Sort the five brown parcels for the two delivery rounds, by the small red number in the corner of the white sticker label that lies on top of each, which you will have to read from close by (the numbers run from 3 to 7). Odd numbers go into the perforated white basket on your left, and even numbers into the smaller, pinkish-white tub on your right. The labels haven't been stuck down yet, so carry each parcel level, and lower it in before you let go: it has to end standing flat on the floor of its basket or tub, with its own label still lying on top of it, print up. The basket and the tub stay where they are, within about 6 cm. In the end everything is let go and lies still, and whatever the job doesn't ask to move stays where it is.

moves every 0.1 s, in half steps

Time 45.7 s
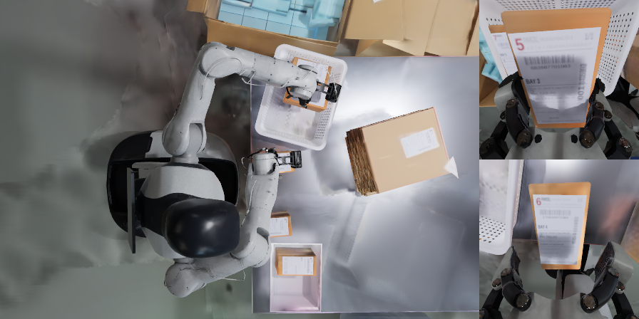C592 R541957236526596503510500400118e513848173 L570938306521598495474501404090e483855324

R500524496 L494558504
R502528498 L498568502
R502532496500498500500e518530495 L494582502e518530501
R500522498e517524491 L494558504e510526503
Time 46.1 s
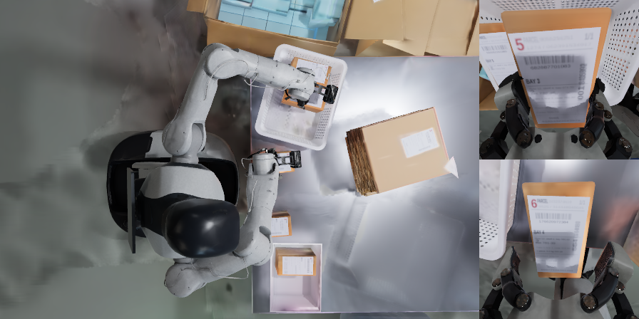C592 R542962235527596503511500401118e514852173 L570949306521598495473501404090e485858323

R498522500 L496554502
R500522500 L500556502
R502524498 L494560502
R502514498 L494538504
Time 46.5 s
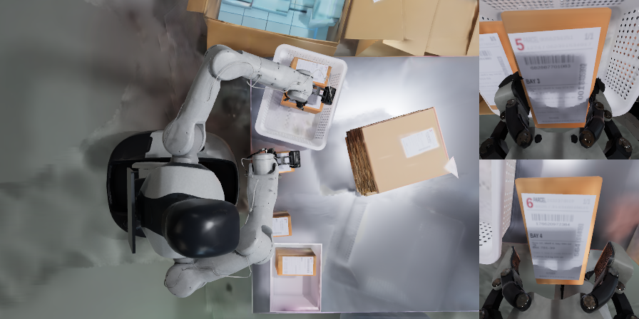C592 R541966235526597503511501401118e516855173 L570959305521598495473500404090e488862323

R502512498e510516495 L496530506
R502512498e511518493 L498530504
R498512500 L494534502
R500510500 L494530502
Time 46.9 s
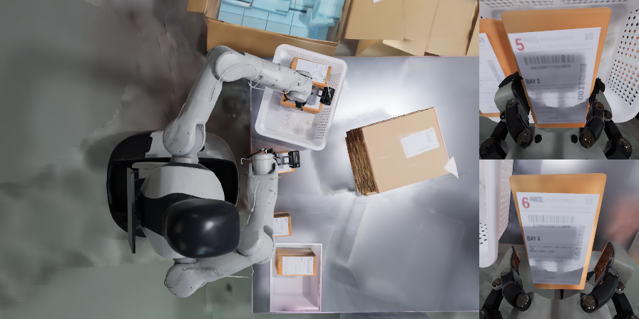C592 R541969235526597503511500401118e517858172 L570964306521598495473501404090e490863322

R504508500 L496524504
R502508498 L496520504
R502506498 L496520502
R502508498 L496520502
